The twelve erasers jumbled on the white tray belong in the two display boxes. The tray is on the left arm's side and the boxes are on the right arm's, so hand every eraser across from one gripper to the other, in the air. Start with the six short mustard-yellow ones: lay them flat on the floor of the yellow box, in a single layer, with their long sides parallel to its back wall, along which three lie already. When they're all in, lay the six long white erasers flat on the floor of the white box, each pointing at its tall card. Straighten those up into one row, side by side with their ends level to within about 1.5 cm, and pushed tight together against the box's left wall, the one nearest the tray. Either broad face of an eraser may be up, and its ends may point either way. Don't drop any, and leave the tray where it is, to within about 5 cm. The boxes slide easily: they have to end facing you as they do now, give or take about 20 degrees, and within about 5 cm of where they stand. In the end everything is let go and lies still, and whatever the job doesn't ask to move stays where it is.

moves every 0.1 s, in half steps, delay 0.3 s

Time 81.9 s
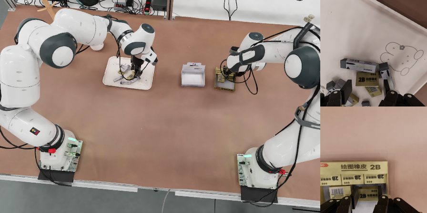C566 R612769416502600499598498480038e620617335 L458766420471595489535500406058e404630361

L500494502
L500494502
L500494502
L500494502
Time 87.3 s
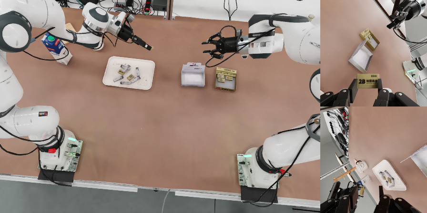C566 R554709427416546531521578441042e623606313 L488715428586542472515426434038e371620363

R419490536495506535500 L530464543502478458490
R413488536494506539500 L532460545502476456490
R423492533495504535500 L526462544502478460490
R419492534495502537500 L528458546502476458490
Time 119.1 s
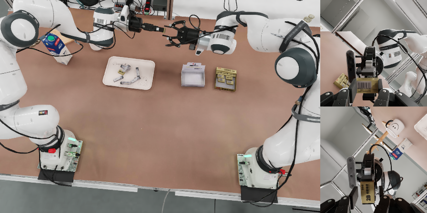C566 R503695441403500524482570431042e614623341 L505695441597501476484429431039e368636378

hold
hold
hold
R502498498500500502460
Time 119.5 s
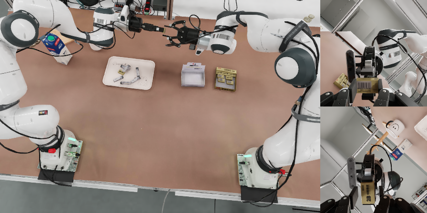C566 R504696441403500525483570431042e614623341 L505695441597501476483429431039e368636378

R502500498500500502460
R502500498500500502460
R502500498500500502477
R502500498500500500480
R500500498500500500480
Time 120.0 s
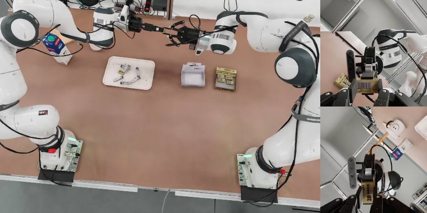C566 R504695442403500525482570431020e614623341 L505695441597501476483429431039e368636378

R500500496500500500480
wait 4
L500500500500500500514
L500500500500500500514
L500500500500500500514
L500500500500500500509
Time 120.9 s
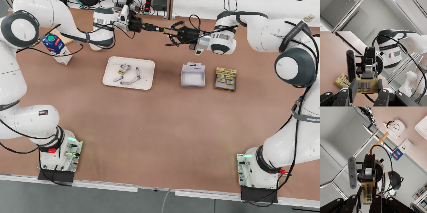C566 R504695442403500525482570431020e614623341 L505695441597501476484429431039e368636378

hold
R504498500
R504498502
R504498502
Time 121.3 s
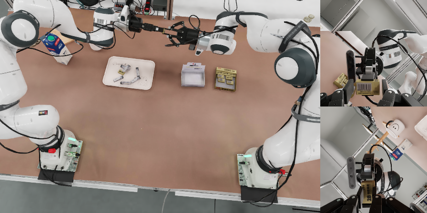C566 R503696441403500525482570431020e614623341 L505695441597501476483429432052e369636378

R504498502
R504498502
R504498502
R522498496498500500490 L480500504500500502500
R539498490496500498490 L463500507500500504500
R564502480487498489490 L443502509499502516482
R584506470478496478490 L426506509499502530482
R593512459471494471490 L420514501498504540483
R596516453468496463490 L419522491498504546500
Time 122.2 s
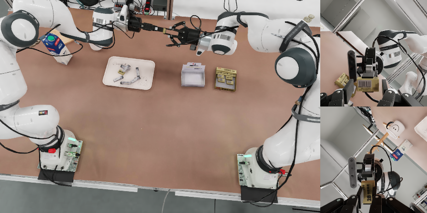C566 R507697442403500526482569430020e615622339 L503696443597502476485428432052e368635377

R578516457473498466490 L432524482498504540500
R576524455473498466490 L433538472498502540500
R576534453471500465490 L435552468498502542500
R567536460473500468490 L443552469498502540500
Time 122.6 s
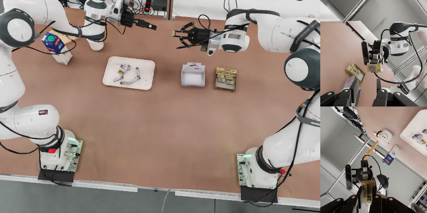C566 R520699438404516523491561421020e618617333 L492697446595520475498426433034e367630372

R571538461473502466490 L443558469500502542500
R575542461473502464490 L445560469500500544500
R569536466475502466490 L453556472502498540500
R573536465475504466490 L453560472502498542500
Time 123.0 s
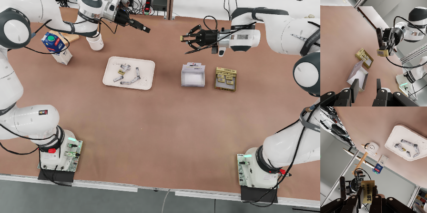C566 R530704433408533520500551414020e620612326 L484702444589536473511425434034e368624367

R577538463475506464490 L449564471504496546500
R567534468479506468490 L453560472504496542500
R571536465479508466490 L453562470504496542500
R575540465478510462490 L449566469504496544500
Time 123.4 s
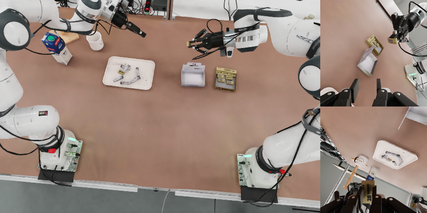C566 R541710428414549515506539408020e621609322 L477709442581553473525428435034e370621364

R568534470481508466490 L453560472506496540500
R569534468481510464490 L451562470506496542500
R573536467480510462490 L449564469508496543500
R566532472483510465490 L453558470508496539500
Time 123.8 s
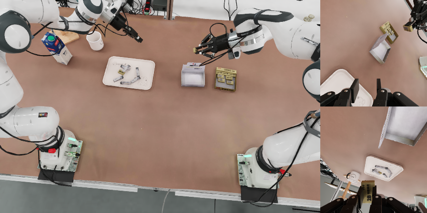C566 R551717423423563511508527404020e621607318 L472717440570567475540435435034e373618360

R568534472485512463490 L451558470508494539500
R571536469484514461490 L447562469510494541500
R564532474487512465490 L451556470509494537500
R566532472489514463490 L451558468510494539500
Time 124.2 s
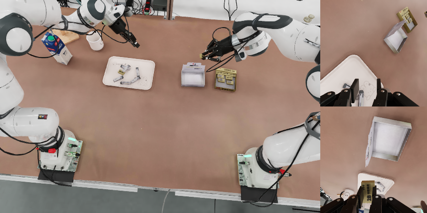C566 R561723418435575507507515401020e622606315 L466724437556580478553445435034e376616357

R570534471488514461490 L447560469510494541500
R562528476491514465490 L451554470509496535500
R564530476493514463490 L451556470511496537500
R568534476492516461490 L447558469514496539500
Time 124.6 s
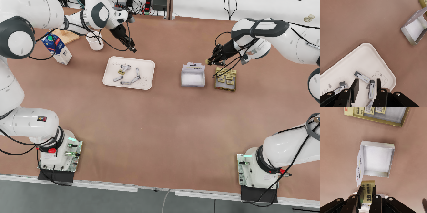C566 R571730414449586503503505400020e622606313 L460732435540590483565459436034e379614354

R560530478495514464490 L451552470511496535500
R560534478497514464490 L455552468513496533500
R564538478497516462490 L453552470513496535500
R557532483499514466490 L455546472513496531500
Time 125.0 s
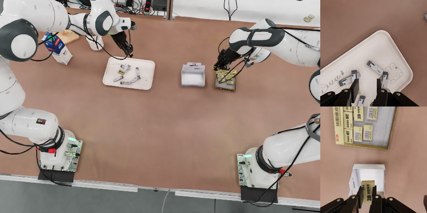C566 R581737409465594499496497400020e622605312 L453739433523597488573475437034e382614353

R549534487501514466490 L461540471511498527500
R540534494503512470490 L468534475510498521500
R532534499503510472490 L470532477510500519500
R522532504504508478490 L474528478507500515500
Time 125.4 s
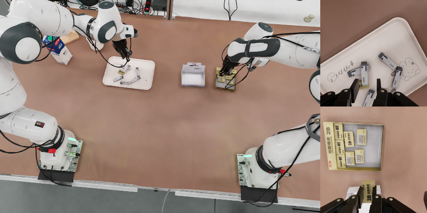C566 R591743404481598496488494401020e622605312 L448746431508599494578490439034e385614351

R513532511504506482490 L482520480505502510500
R506532518505504486490 L488516483505504506500
R500530520505502489490 L491512485502504504500
R496530522505500491490 L491512485502504504500
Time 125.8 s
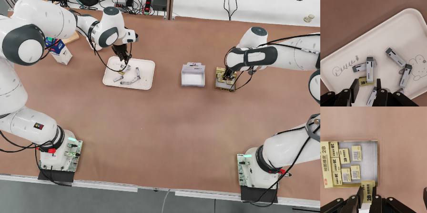C566 R596747401493600496482494402020e622606313 L445748430500600497580498440034e386614351

R496528522505500491490 L491510485
R496526524505500491490 L491510485502506502500
R494524525505500491490 L493508487
R492518525505500493490 L495504488
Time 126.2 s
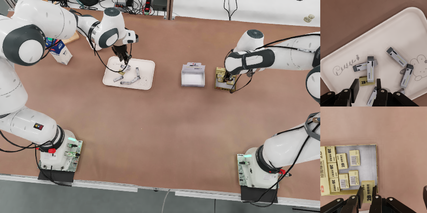C566 R597751400496600495481494402020e622606315 L445749430500600498580499440034e387614351

R492512527508500495490 L495500494
R493506529508500495490 L498496498
R493504529508498495490 L500496502
R492504527506498495490
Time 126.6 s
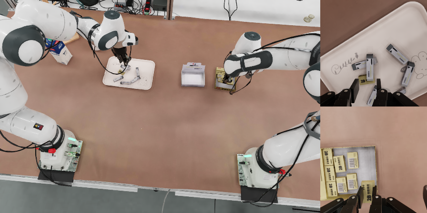C566 R597754400498600494480494402020e621607317 L444750428499600498579500439034e387614350

R490504527506498495490
R492504523
R494504519
R497504512
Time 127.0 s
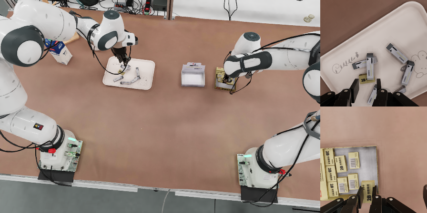C566 R597754401499600496480496402020e621607318 L444750428499600499579500439034e386613350

R499502508
hold
hold
R502496498
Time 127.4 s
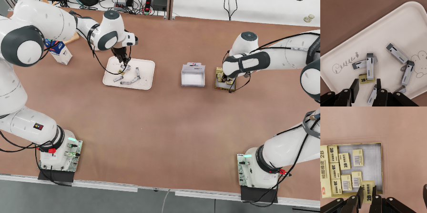C566 R596755403500600497480497402020e620608319 L444750428499600499579500439034e386613350

R502496496
R502496496
R502496496
R502496496
R502496496
R502496496
R502496496
R500512496502500500490 L509530509
R500528496504500500490 L514556519
R500536496506500501490 L518568524
R498552496 L520570524
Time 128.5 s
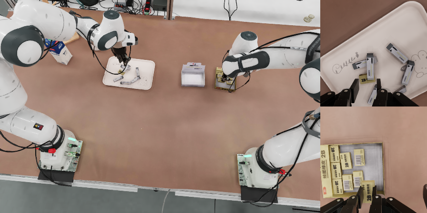C566 R596755404500600497480497402020e620609320 L444750428499600499579500438034e387614351

R500560496 L518562522
R500552498 L516542521
R497544494 L514532517
R497536488 L513526515
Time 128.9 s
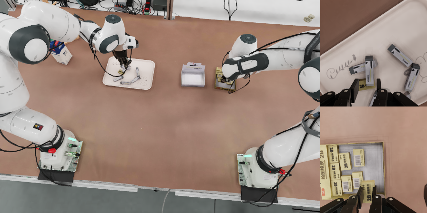C566 R596758404500600499480499402020e620609321 L444758428499600498578499438034e388617354

R495526490 L511524513502494500500
R497518492 L509526511502494500500
R500514496 L509520511502494500500
R502516498 L509514511502494502500
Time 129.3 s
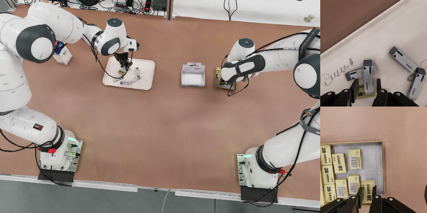C566 R595764402500600499480499402020e619611325 L445763429499600497578499437034e390620358

R502522498 L511508511504494502500
R502528500 L511504513504494502500
R500534500 L511504513504494500500
R500534500 L511504513
